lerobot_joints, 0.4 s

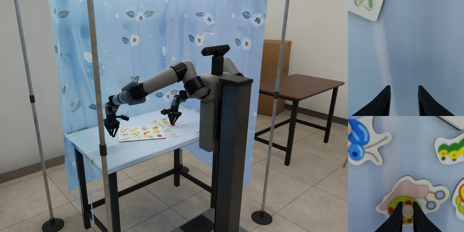R joints -32 30 -41 -86 -31 29 -74, 513 -140 16, 0 17 -99, 100 0 0, 10. L joints -48 59 -53 -81 -15 5 -69, 476 362 82, 0 0 -100, -100 9 0, 28. Camera -1060 1173 820, 72 -61 -34, -65 -76 0
{"right_j1.pos": -31.8, "right_j2.pos": 30.0, "right_j3.pos": -40.6, "right_j4.pos": -86.0, "right_j5.pos": -30.6, "right_j6.pos": 28.7, "right_j7.pos": -74.4, "right_grip.pos": 12, "left_j1.pos": -47.5, "left_j2.pos": 58.5, "left_j3.pos": -52.9, "left_j4.pos": -81.1, "left_j5.pos": -14.8, "left_j6.pos": 4.8, "left_j7.pos": -69.0, "left_grip.pos": 31}

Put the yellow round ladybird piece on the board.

{"right_j1.pos": -34.0, "right_j2.pos": 31.8, "right_j3.pos": -41.9, "right_j4.pos": -91.7, "right_j5.pos": -29.4, "right_j6.pos": 33.4, "right_j7.pos": -77.3, "right_grip.pos": 4, "left_j1.pos": -47.5, "left_j2.pos": 58.5, "left_j3.pos": -52.9, "left_j4.pos": -81.1, "left_j5.pos": -14.8, "left_j6.pos": 4.8, "left_j7.pos": -69.0, "left_grip.pos": 32}
